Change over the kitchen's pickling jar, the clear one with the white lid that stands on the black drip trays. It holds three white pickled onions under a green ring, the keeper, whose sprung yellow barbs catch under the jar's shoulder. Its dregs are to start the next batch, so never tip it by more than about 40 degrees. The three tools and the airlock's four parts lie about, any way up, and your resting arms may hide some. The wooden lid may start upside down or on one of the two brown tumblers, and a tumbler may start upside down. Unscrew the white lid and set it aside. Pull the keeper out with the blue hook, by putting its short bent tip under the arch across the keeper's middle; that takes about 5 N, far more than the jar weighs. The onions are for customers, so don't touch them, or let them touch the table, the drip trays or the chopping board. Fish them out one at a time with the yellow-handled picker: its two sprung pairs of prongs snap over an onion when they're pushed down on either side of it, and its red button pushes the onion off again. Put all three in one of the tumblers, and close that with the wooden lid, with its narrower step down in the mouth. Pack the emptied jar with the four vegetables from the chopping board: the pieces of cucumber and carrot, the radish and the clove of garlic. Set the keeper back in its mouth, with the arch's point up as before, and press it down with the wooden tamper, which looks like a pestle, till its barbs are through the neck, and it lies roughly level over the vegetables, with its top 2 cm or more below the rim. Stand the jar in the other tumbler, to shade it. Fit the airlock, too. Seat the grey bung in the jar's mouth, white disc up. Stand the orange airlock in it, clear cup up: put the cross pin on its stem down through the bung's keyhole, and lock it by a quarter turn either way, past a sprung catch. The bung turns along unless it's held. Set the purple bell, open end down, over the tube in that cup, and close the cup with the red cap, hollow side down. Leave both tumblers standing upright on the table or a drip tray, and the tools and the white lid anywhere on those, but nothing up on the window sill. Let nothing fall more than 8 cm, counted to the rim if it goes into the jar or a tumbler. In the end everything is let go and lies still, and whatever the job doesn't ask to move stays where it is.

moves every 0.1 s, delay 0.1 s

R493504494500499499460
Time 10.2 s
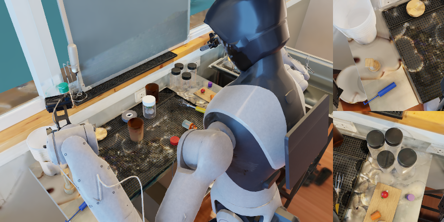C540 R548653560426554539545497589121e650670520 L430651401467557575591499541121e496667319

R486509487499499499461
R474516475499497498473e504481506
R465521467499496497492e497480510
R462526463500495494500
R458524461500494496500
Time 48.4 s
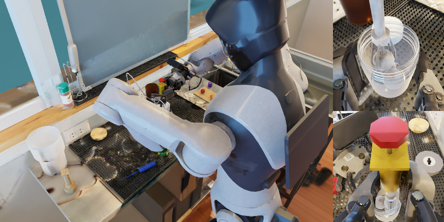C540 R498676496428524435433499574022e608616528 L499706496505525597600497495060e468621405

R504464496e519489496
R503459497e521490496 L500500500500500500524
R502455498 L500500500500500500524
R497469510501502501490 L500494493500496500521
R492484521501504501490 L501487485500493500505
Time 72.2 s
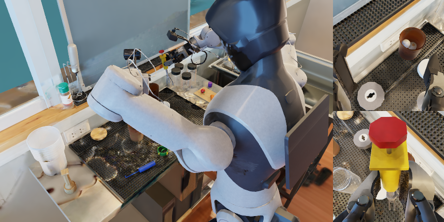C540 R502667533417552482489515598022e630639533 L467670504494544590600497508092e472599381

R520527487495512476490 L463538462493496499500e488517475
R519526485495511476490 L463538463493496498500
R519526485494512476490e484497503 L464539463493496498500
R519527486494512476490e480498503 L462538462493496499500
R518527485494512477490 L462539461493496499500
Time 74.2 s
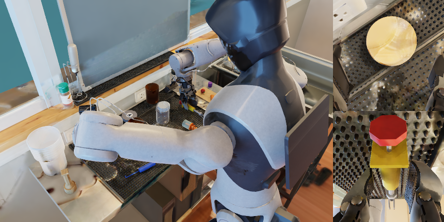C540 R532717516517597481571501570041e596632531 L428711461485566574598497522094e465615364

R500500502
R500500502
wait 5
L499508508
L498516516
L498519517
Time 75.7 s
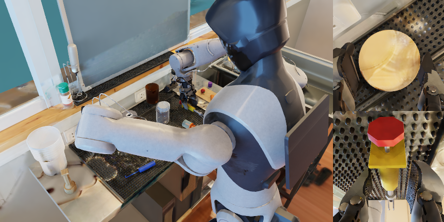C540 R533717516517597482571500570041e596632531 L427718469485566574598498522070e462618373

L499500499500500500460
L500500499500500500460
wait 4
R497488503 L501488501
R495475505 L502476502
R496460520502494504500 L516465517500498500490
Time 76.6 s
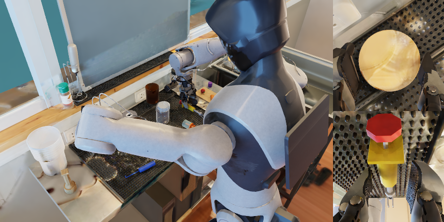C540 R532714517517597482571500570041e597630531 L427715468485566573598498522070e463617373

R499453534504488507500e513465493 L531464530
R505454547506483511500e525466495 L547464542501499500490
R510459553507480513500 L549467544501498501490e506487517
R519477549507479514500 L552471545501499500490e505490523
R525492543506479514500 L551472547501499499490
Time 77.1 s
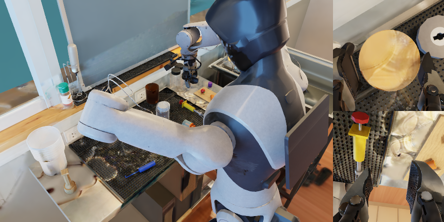C540 R535693539502600495544503590041e610619529 L445698486479566572596498529070e467608379

R533515533505480514500e557509502 L550478548
R537529527505481514500e560517499 L550480550
R538534518504483510500 L545488553500503500490
R532531513503487509500 L542492557501505500490
R522522508502491506500 L535498551501505500490e511513542
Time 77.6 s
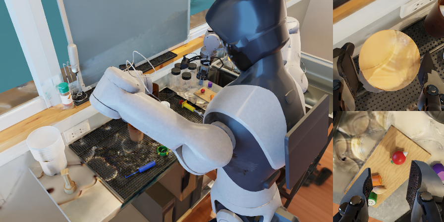C540 R549704551482598502512500599041e632625530 L465690509481566572596498528070e471606396

R516516504500495504500 L530500544500505500490e510514536
R506507502500497502500 L519506529500503500490
R503503501 L512508518
L505507507
L502502503
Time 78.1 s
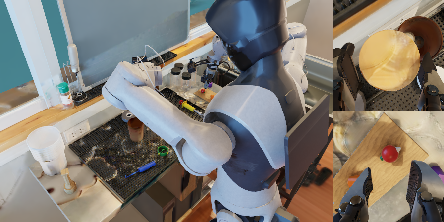C540 R554709553477597502505500600041e640630529 L475692524484566573597498523070e475611411

hold
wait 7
L508500507
L514501515
L520502520500501499490
L520503521
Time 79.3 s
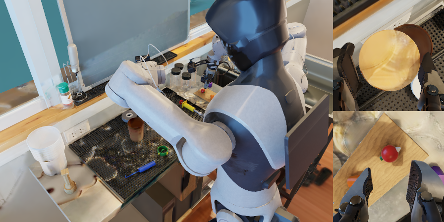C540 R554709553478597501505500600041e640630529 L480692530485566574597498522070e477612415

L514506514
L508509508
L501510502
L500509500
L499509499
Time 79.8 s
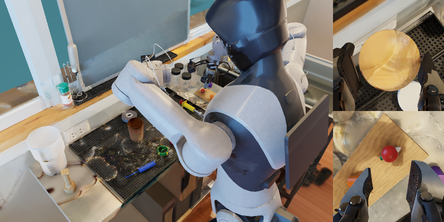C540 R554709553478597501505500600041e640630529 L484695534485566574598497522070e480615420

L499509499
L499506499499500500516
L499503499499500501516
L499500500500500501514
hold
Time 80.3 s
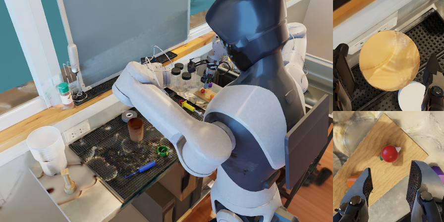C540 R554709553478597502505500600041e640630529 L484697534485566573598497522083e480616421

hold
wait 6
R500503499501508505500
R499507499502515509500
R499513497501516511500
R499518497501516511500
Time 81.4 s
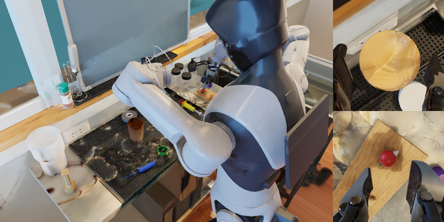C540 R553711554468594509521498598041e644633528 L484697534485566573598498522084e480616421

R498522498500509506500
R497523498
R498514500500500499460
R501507498500501499460
R501502499500501500471
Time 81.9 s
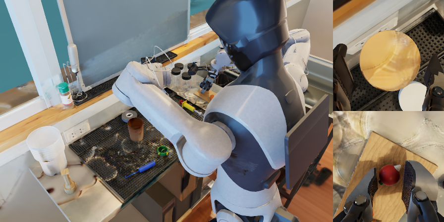C540 R552718554464592512529499596026e646636527 L484697534485566573598498522084e480616421

R500501499499500500478
R501501499499500500478
R501501499500500500478
hold
hold
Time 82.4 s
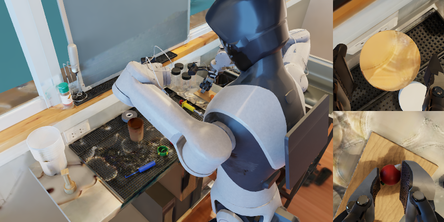C540 R552718554464592512529499596023e646636527 L484697534485566573598498522084e480616420

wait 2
R502489499 L501492494
R504477498 L502483489
R491467489 L497476475498499499500
R478464479 L493474462497499498500
R463470465501497501490 L482481451495498498500
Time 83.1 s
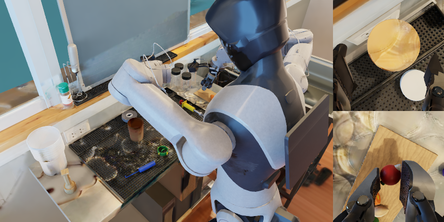C540 R550709549465593511530500595023e644634527 L483690524485568571597497523084e477610411

R454475457501496500490 L476490445494497498500
R449479453501496500490e454484513 L473494442493497498500
R449480452501496500490e451488511 L475494442493498498500
R449482449500496500490 L474493443493497498500
R449482450501496500490 L474494443493497498500e492497448
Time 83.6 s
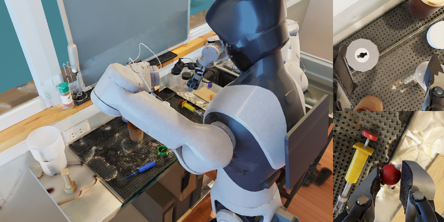C540 R530700529465593511528500596023e628626531 L472687498484576563596497527084e472602390

R448481451501496501490 L474494444493497498500e494501447
R448480451501496501490 L474494444494497497500
R450481453501496501490e442496492 L474494443494497498500
R452482454501497501490e444498489 L473494443493496498500
R462491462 L474494444493497498500
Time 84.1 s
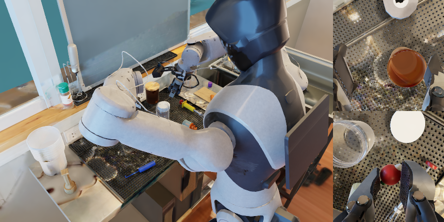C540 R505690504464593510525499597023e600621529 L458684465485586549594498533084e472602362

R470499469500497501490 L474493446494497498500
R484509484 L479495455495497498500
R493514492 L482495464497497499500
R498509498 L488496475498498499500e503515478
R499503499 L493497483
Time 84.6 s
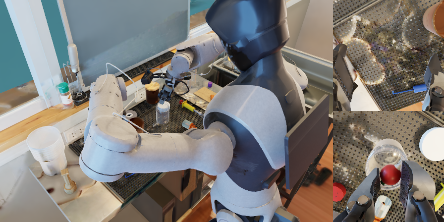C540 R498693497463593509522499597023e589622526 L449682445485590541593499537084e475607346

R498499500 L497498493
R498498500
R499498499
R499498499
R499499500
R498499500
Re499496498
hold
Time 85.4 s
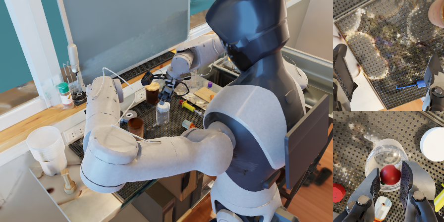C540 R498694496463592509522499598023e589622526 L447682442485590541593498538084e475610342

hold
hold
hold
R501500500500500499514
R501500500500500499512
R500500500500500500510
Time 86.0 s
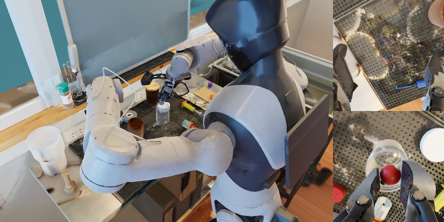C540 R497693496463593509522499598032e589622526 L447682442485590541593498538084e475610342

hold
hold
hold
hold
R503491500500501500508
R505482502500501500508
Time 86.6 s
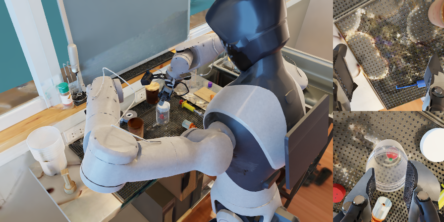C540 R498693496464593509522499597034e590621526 L447682442485590541593498538084e475610342

R518487509499504499505
R531498515499506499500
R548509522499509498500
R557514527498511497500
R561515529498512497500
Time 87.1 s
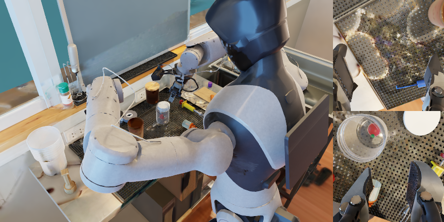C540 R515693504468594511533500594040e605621529 L447682442485590541593498538084e475610342

R562515529498512498500
R562515528498511498500
R562515528498512497500
R562515528498512497500
R561515528498512498500
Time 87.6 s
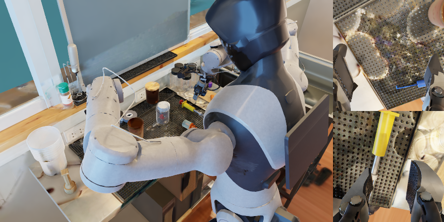C540 R543700517475596514549500587040e632628530 L447682442485590541593498538084e475610342

R560515527498513498500
R559514526498513498500
R551512521498511499500
R542511517498509499500
R528508512498506500500
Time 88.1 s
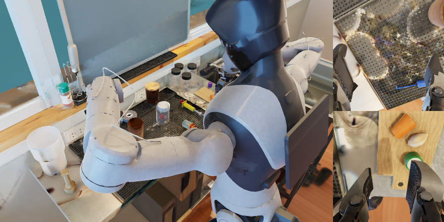C540 R573708531483597517565498576040e659644520 L447682442485590541593498538084e475610342

R519505508498505500500
R510502505499503500500
R503500503
R500499502
hold
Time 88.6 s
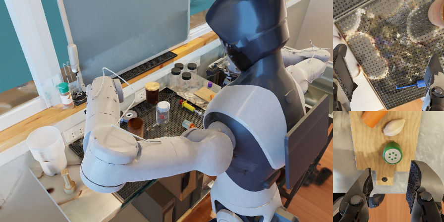C540 R577709533484597515568500574040e665650515 L447682442485590541593498538084e475610342

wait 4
R499511502
R497522504
R499527502
R500525501
R500515500499500499460
R501506499499500499460
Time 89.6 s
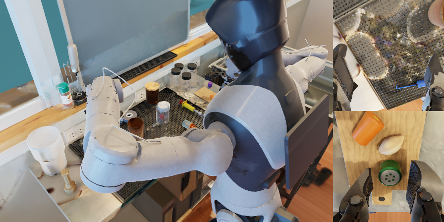C540 R576719535484597516568499573028e663649516 L447682442485590541593498538084e475610342

R500501499500500500472
R500501499500500500474
R500501499500500500474
R500501499500500500474
R501490498
R502479497
R488469494501497501490
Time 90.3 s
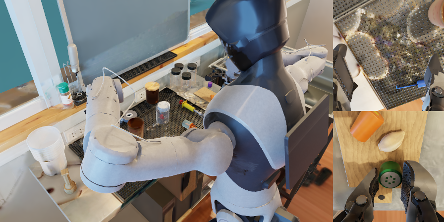C540 R577716534485598515568499573026e661646518 L447682442485590541593498538084e475610342

R476466489501493502490
R459471481501487501490
R448478476501485500490
R443482474502483499490
R442484473502482499490e436468524
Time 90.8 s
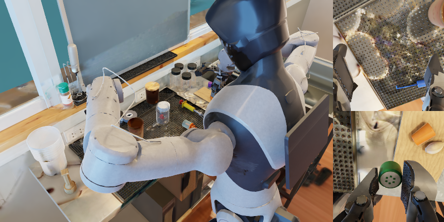C540 R557703523480597511553501585026e646634526 L447682442485590541593498538084e475610342

R441484472502482499490e435477518
R441485470500482500490
R441485470500482500490
R440484470501483500490
R440484469501483500490
